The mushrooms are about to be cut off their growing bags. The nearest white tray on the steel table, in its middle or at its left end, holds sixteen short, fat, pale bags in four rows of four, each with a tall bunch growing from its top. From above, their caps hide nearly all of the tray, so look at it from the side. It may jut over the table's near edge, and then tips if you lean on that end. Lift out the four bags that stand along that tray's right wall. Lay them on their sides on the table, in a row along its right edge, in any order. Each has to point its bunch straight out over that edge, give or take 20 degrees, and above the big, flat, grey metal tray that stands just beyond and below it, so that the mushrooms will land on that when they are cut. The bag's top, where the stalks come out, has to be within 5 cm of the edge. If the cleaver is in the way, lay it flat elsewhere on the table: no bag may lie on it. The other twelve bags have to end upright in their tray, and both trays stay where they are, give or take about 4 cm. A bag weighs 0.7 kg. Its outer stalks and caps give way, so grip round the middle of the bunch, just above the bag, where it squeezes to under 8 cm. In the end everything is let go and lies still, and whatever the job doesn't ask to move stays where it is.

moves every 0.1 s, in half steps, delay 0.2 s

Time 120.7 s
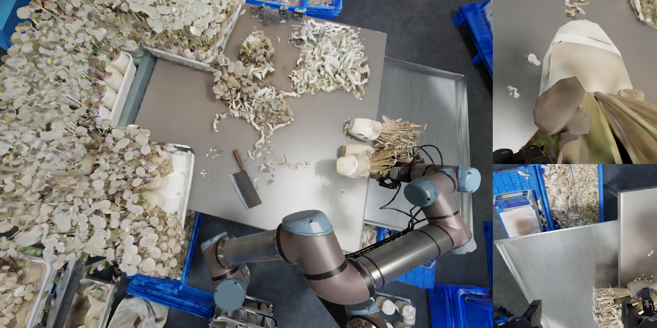C579 R674651191520587545408501539087 L640722285472592526509476597069

L539530472492514501490
L521520484494508501490
L509512491
L506508495
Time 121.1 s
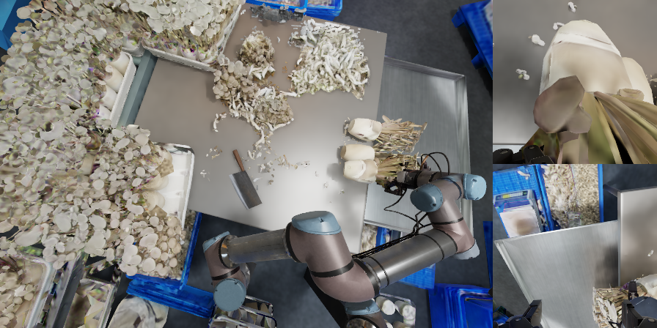C579 R674651191520587545408501539087 L649728279474594523521482596069

L502506498
L500506500
L500506500
hold
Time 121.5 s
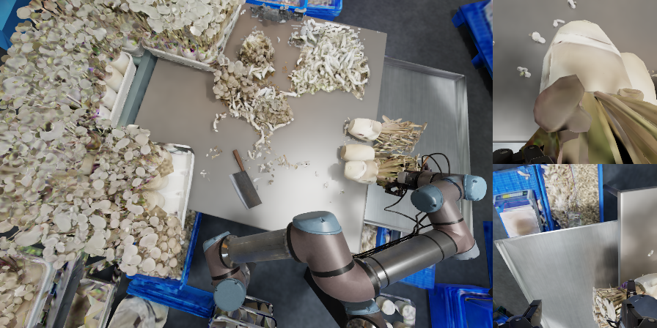C579 R674651191520587545408501539087 L650729278474594523522483596069

hold
hold
L500510502
L502522500
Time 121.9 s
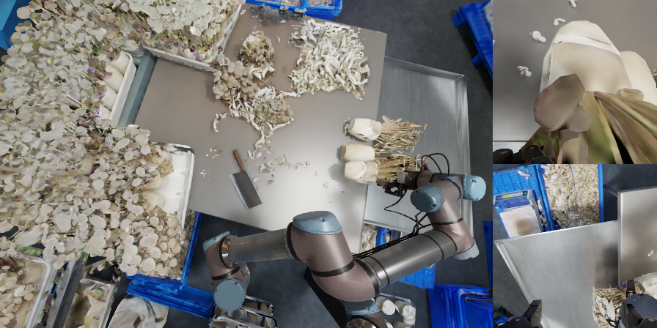C579 R674651191520587545408501539087 L650729278474594522522483596069

L506532499
L506542499
L508546497
L508548497
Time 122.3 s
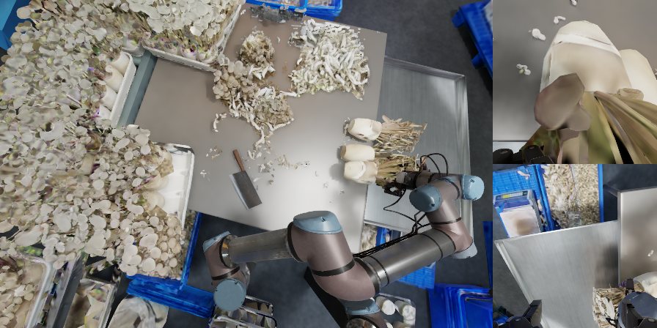C579 R674651191520587545408501539087 L651731278474594522522483596069

L508542497
L508542495
L508544495
L508546495
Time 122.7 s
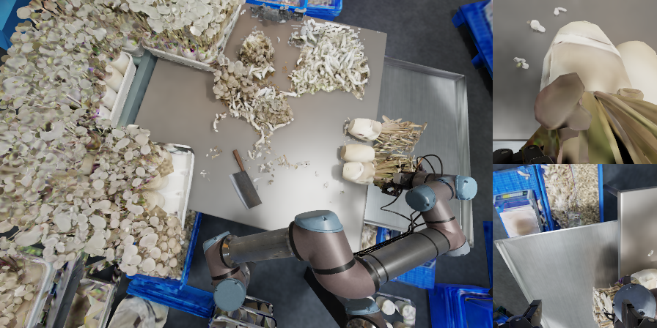C579 R674651191520587545408501539087 L652737278474594522522483596069

L510548495
L508550495
L508550495
L508544497
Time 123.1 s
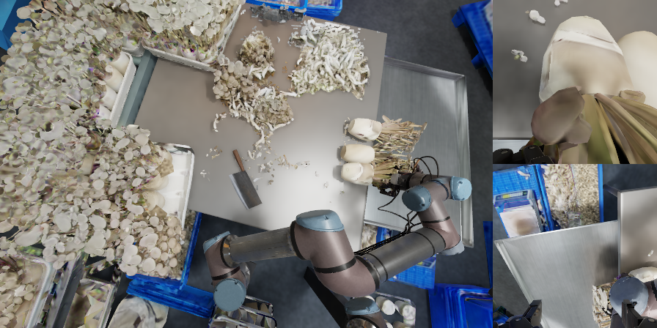C579 R674651191520587545408501539087 L653742278474594523522483596069

L506532497500500502519
L504520498500500502520
L502510498500500502520
L502502498502500500520
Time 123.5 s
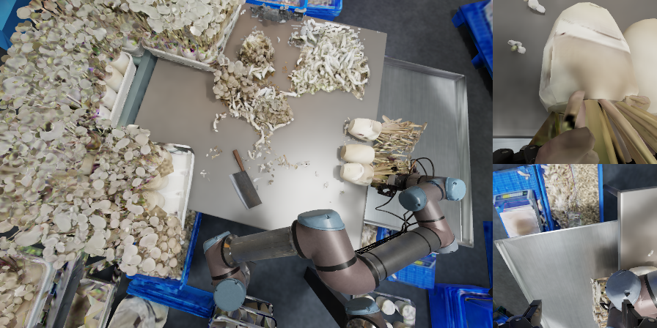C579 R674651191520587545408501539087 L653747278474594522522483596068

L513456487502500500519
L524412476
L524388478504484498500
L520376482509470493500
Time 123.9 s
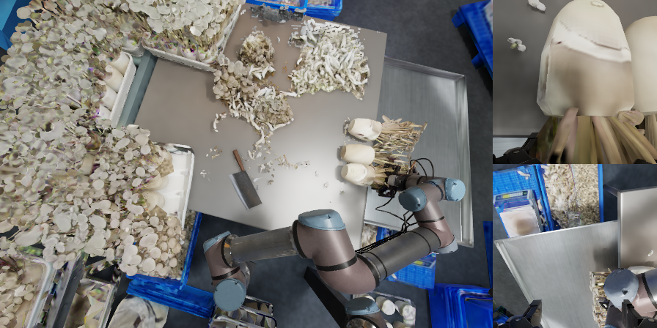C579 R674651191520587545408501539087 L654747278473594523522483596088

L507396491513454489500
L496418496515446486500
L488436499517440484500
L484448502517438484500
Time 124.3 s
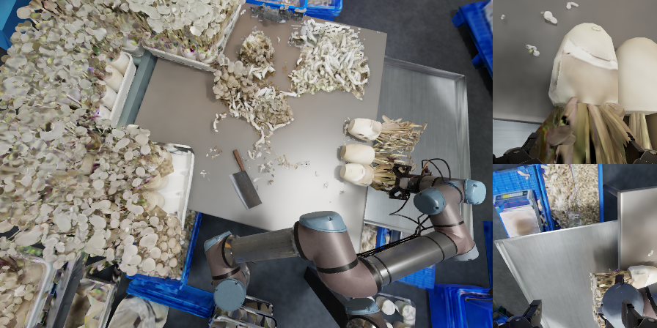C579 R674651191520587545408501539087 L656734275473593523511479597088

L480454504518436482500
L478456506518436482500
L478458506519436484500
L477460506519436484500
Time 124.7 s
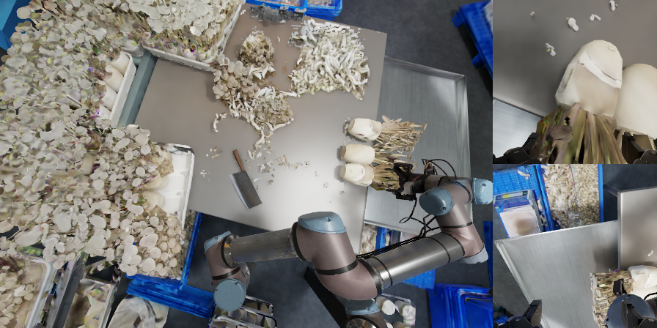C579 R674651191520587545408501539087 L655728275473594523485472595088

L478460506519436484500
L477460506519436484500
L477460506519436484500
L477462506519436484500
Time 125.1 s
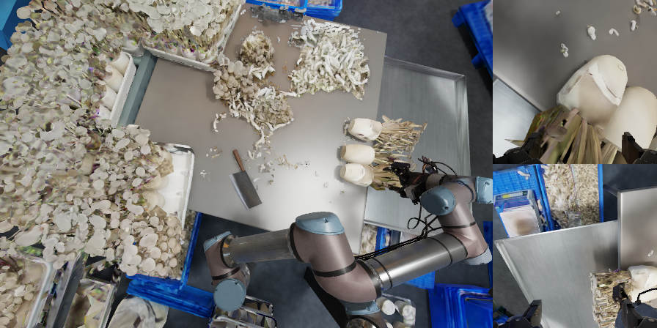C579 R674651191520587545408501539087 L653723276473594523458467585088

L482470504513450487500
L486478503509466491500
L492486501504480496500
L494490501502490498500
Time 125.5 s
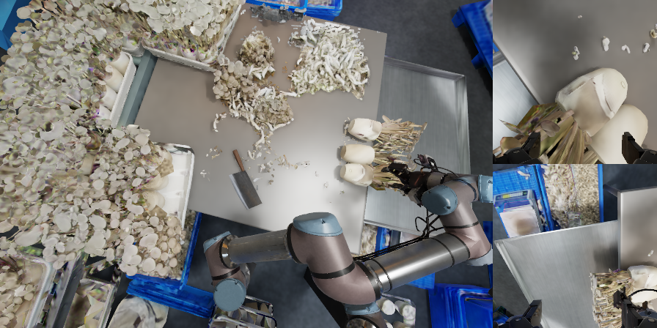C579 R674651191520587545408501539087 L650720277473594523437465569088

L496492500
L498494500
L498494500
L500496500
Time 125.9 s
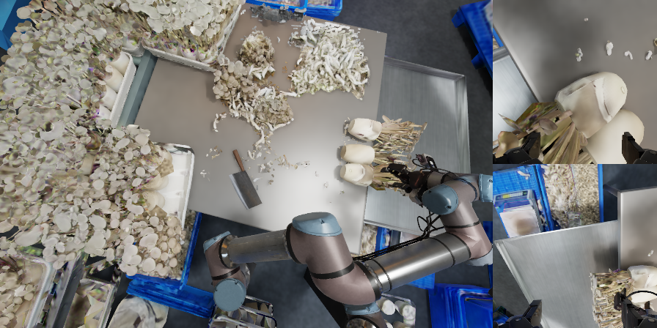C579 R674651191520587545408501539087 L650719277473594523432465564088

hold
hold
L494500503
L481496510502494502500
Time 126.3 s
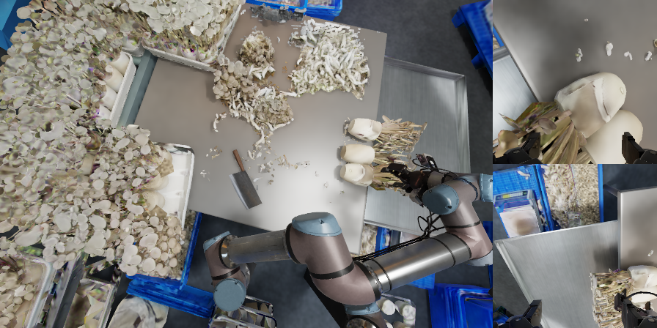C579 R674651191520587545408501539087 L649718277473594523431465564088

L458492522504486502500
L429488535506476503500
L396484548511464505500
L363478560513454507500
L330472567517444508500
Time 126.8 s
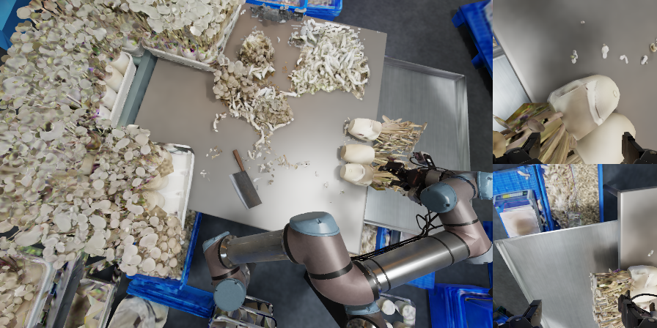C579 R674651191520587545408501539087 L645717279472593522429464560088

L298468572521436510500
L268464571525428512500
L239462568529422513500
L294472548523438512500
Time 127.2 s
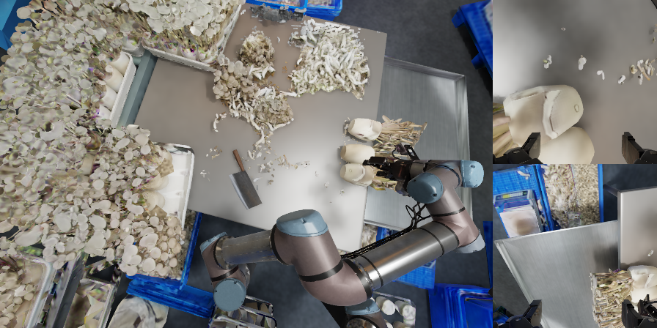C579 R674651191520587545408501539087 L626713287464591521419458540088

L275472542525434514500
L252472532528428515500
L299478522523442512500
L266476515527436513500
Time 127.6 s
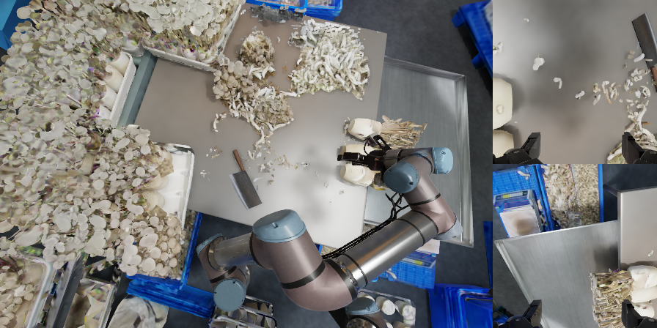C579 R674651191520587545408501539087 L598709294453586519413451510088

L237476502534430517500
L287482499527442513500
L251480486532434517500
L228482468536428519500
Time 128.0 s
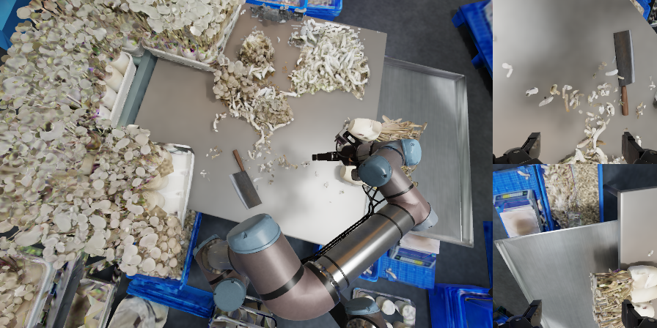C579 R674651191520587545408501539087 L570706296444582514417447481088

L278486472530442517500
L250488454534436519500
L230490434538432522500
L283494443532446519500
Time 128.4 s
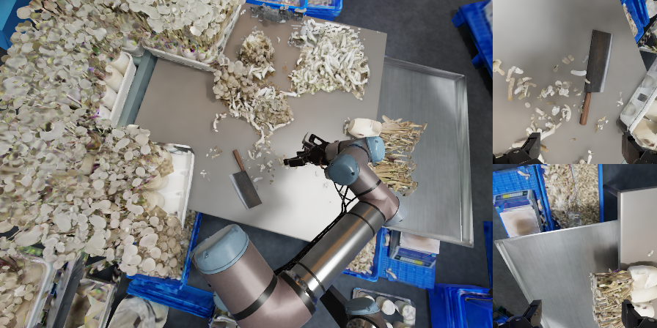C579 R674651191520587545408501539087 L541703294436576508430446452088

L259496423536440523500
L245500404541436526500
L297500419532450521500
L279504399537446525500
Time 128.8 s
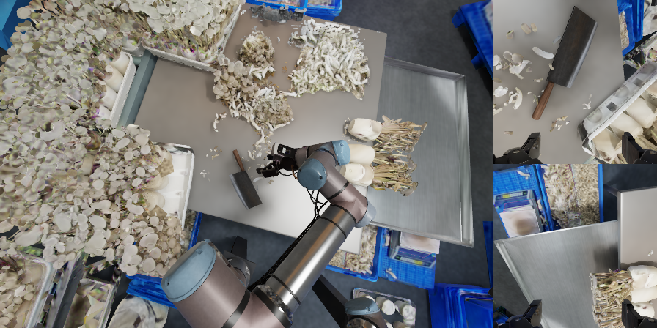C579 R674651191520587545408501539087 L512702287428570502450450429088

L271508380539444526500
L318508401530456521500
L308512382535452525500
L304516368537450527500
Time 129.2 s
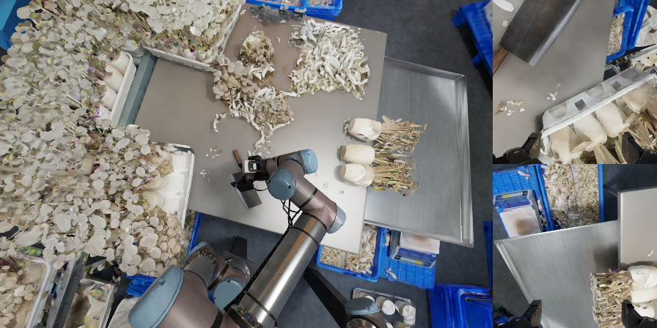C579 R674651191520587545408501539087 L484702275422562494473459413088

L296522349539448530500
L339518379530458523500
L345522373531460525500
L355524370531462525500
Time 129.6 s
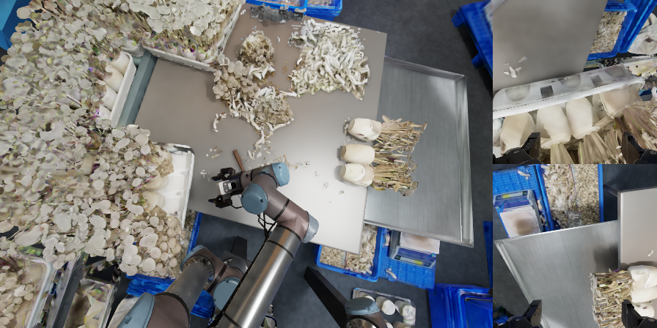C579 R674651191520587545408501539087 L461703260418555486496471404088

L358526363531462527500
L366528362531464525500
L381526369528468523500
L400524385524472522500
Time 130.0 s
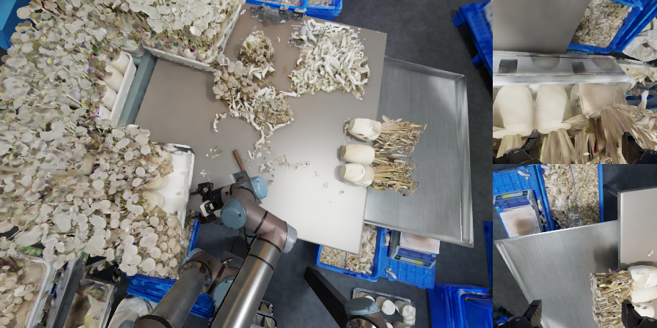C579 R674651191520587545408501539087 L443706245415549479515484402088

L423522407520478518500
L445516431513484513500
L466512457509490509500
L480506476505496506500
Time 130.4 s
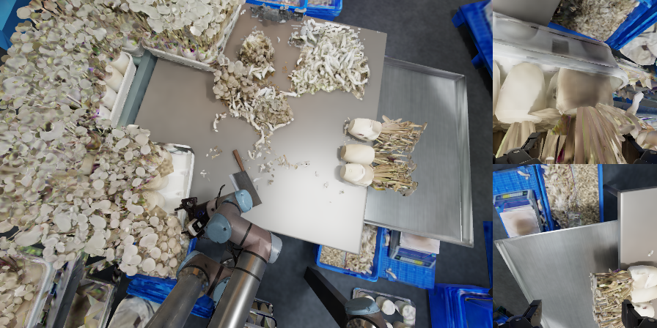C579 R674651191520587545408501539087 L430709230414544474527497404088

L489504487
L493502495
L498502496
hold
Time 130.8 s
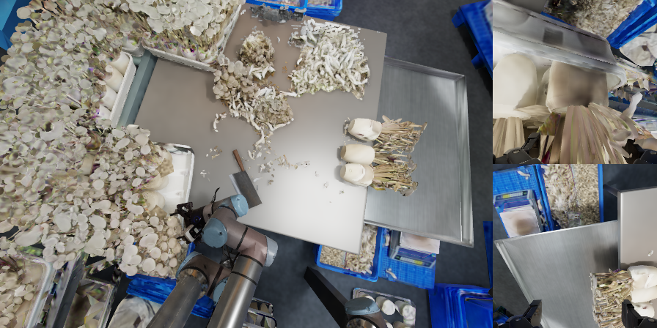C579 R674651191520587545408501539087 L427710226414542473530500405088

hold
hold
hold
hold
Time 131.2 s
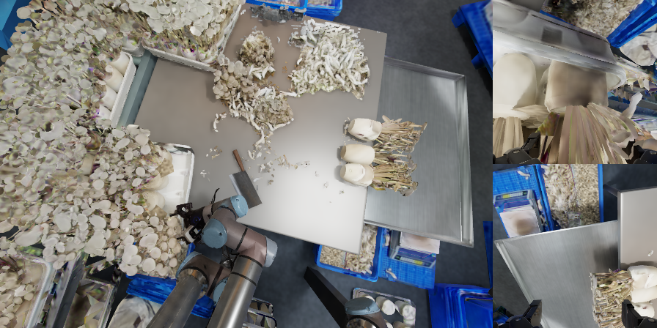C579 R674651191520587545408501539087 L427710226413542473530500405088

hold
L490502497
L477506494
L467510491
L459512488
L456512486
L454512486
L458512486
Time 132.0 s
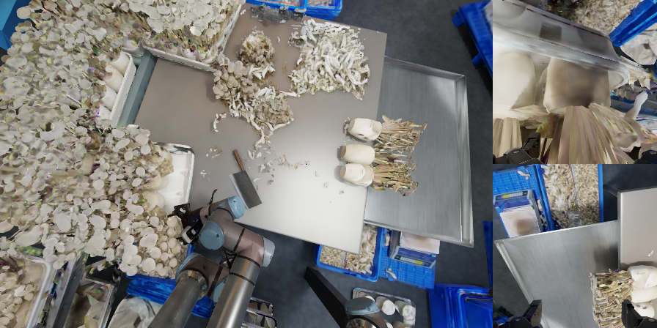C579 R674651191520587545408501539087 L423711225413542473530500405088

L458512486
L456512486
L456510486
L454510484
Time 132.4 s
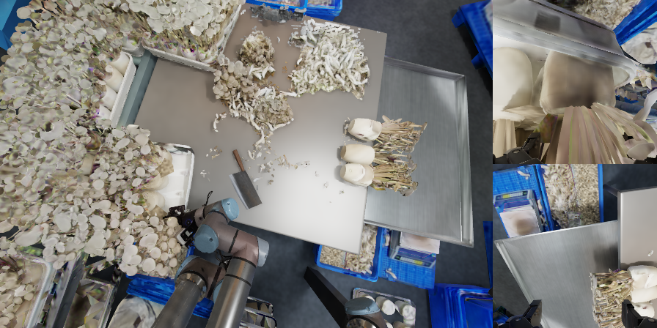C579 R674651191520587545408501539087 L418712224413542473530500405088

L454510484
L452510485
L452510485
L454510484
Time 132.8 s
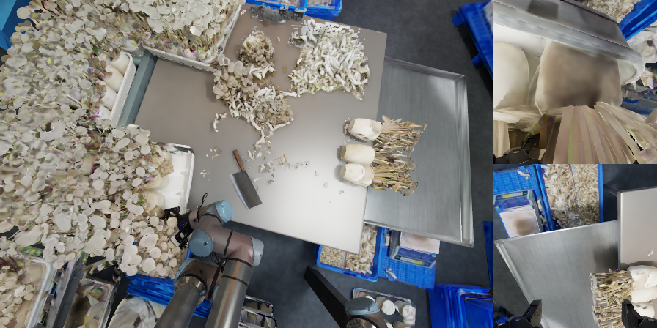C579 R674651191520587545408501539087 L413714222413542473530500405088

L467506489
L477504492
L487502495500498500460
L494500497500498500460
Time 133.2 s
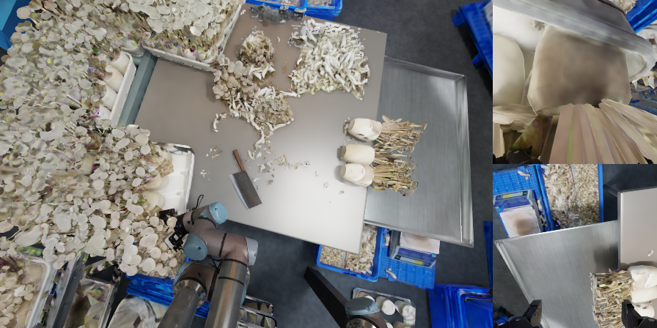C579 R674651191520587545408501539087 L408715220413542473530500405088

L496500498498500500460
hold
L500498500500500498460
L500498500500500498460
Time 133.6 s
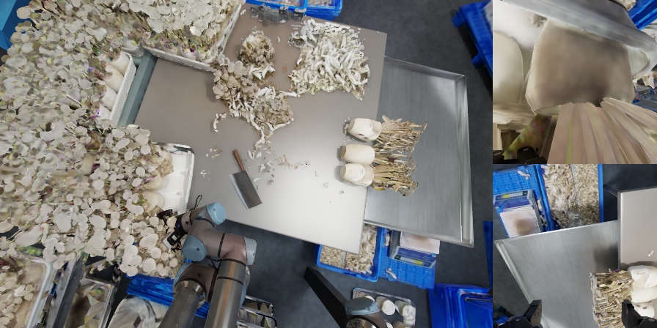C579 R674651191520587545408501539087 L407715220413542472530500405073

L500454500500500498460
L500410500500500500460
L500368500
L500342500
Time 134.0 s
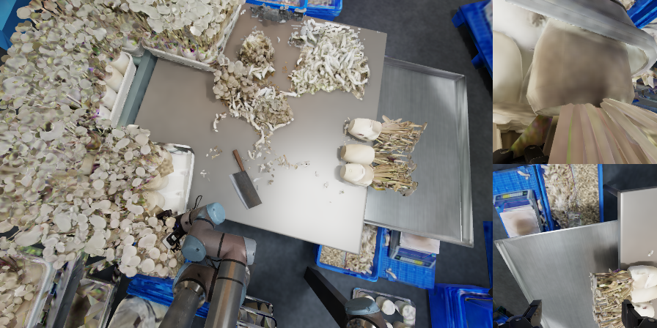C579 R674651191520587545408501539087 L406713220414542472530499405068

L510346525502516500490
L521358550502532500490
L531372573502546500490
L537382587500556500490
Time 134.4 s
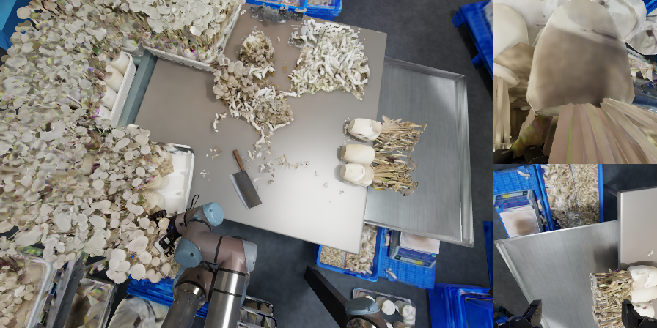C579 R674651191520587545408501539087 L407697221413542474529499404068

L531414571500546500490
L523442550500532500490
L513466529500520500490
L508482515500510500490
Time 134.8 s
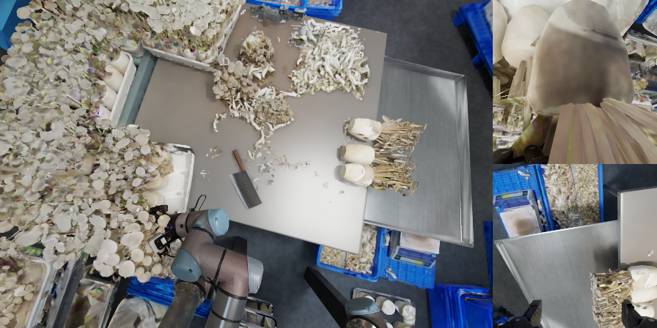C579 R674651191520587545408501539087 L410683229410542491509499400068

L503490508
L502494504
L502496502
hold
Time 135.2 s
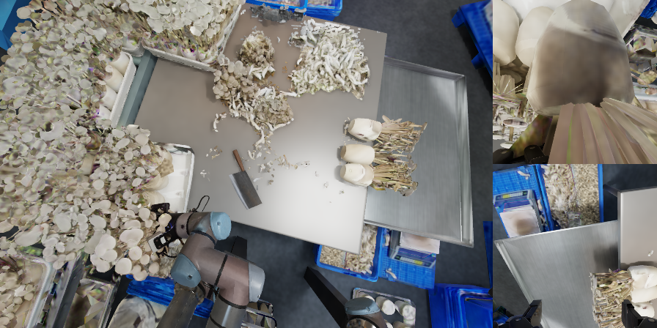C579 R674651191520587545408501539087 L412681232409542497503499400068

hold
hold
hold
L502500504504498500490
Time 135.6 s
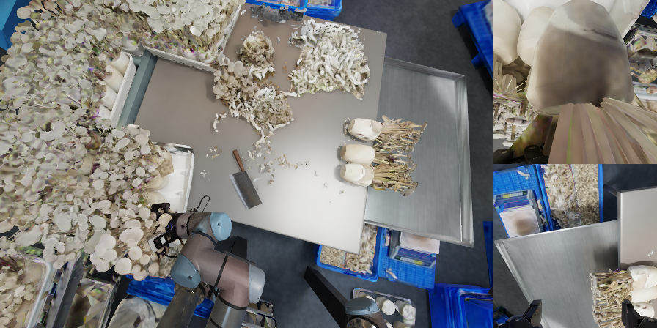C579 R674651191520587545408501539087 L412680232409542497503499400068

L507500511508498499490
L514500519514496499490
L523500530518496496490
L530498539524494496490
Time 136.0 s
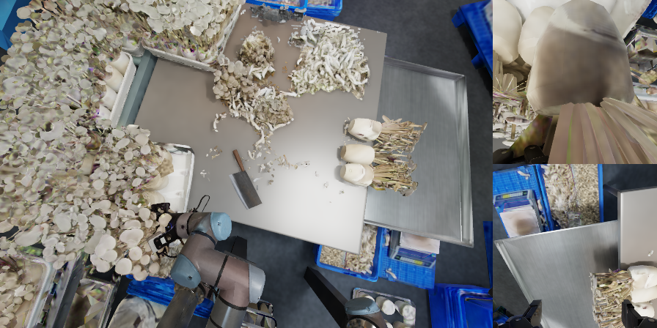C579 R674651191520587545408501539087 L412680233409542497503501400068

L539498546530492495490
L546498556534490495490
L554498563539490492490
L563498570543488492490
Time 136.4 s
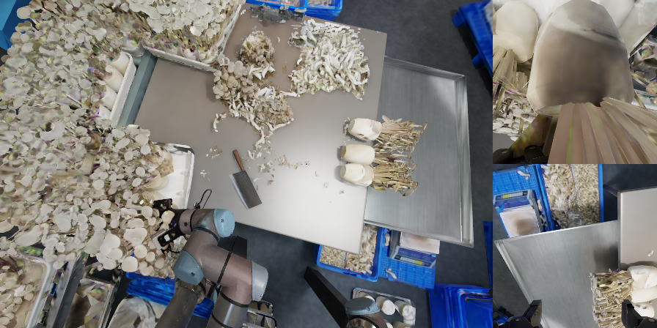C579 R674651191520587545408501539087 L415680237410544499506510401068

L572498577547486489490
L583498584553484487490
L591500590555482487490
L602502593559480484490
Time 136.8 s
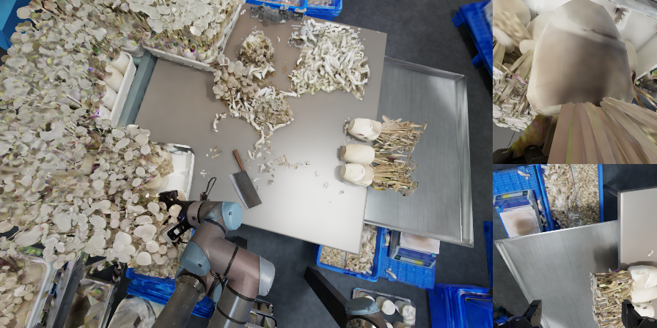C579 R674651191520587545408501539087 L423679245412547503511527404068

L612504596563480482490
L622506599564478480490
L632508600566476477490
L642510601568474475490
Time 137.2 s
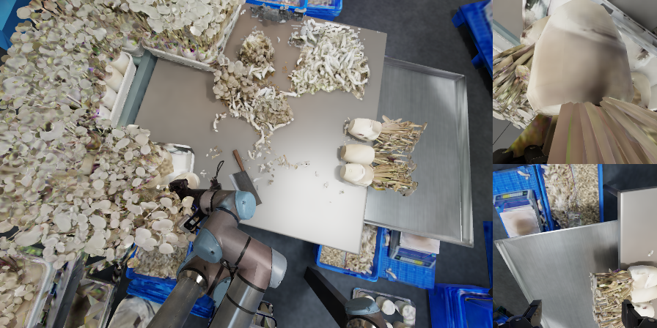C579 R674651191520587545408501539087 L434679256414551508521548415068

L652512600570472473490
L662516599569470469490
L672518596569468467490
L684522592569466465490
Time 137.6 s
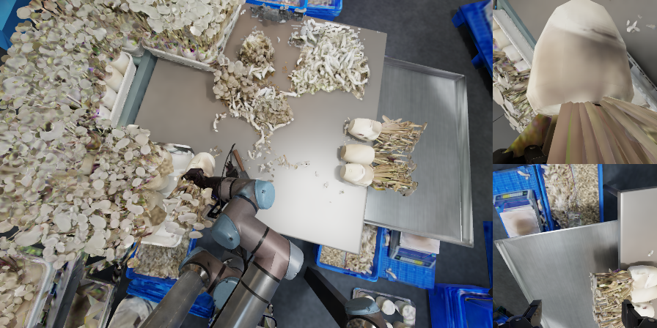C579 R674651191520587545408501539087 L451680268418556514535567435068

L693526588569464463490
L703530583569462461490
L710532576568460457490
L718536567566458455490
